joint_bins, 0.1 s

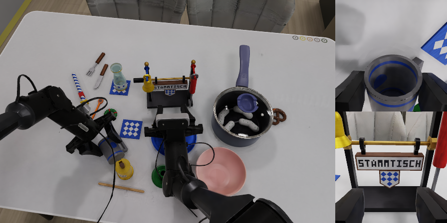R joints 45 128 -66 41 -56 -20, 468 3 89, 97 20 -16, 20 -98 0, 49. L joints -1 117 -74 -34 58 -20, 359 172 29, -5 -47 -88, 62 -71 34, 50. Camera 116 -37 698, 49 7 -87, 14 -99 0

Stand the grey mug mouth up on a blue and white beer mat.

127 120 133 127 134 126 154 128 126 126 129 131 125 26
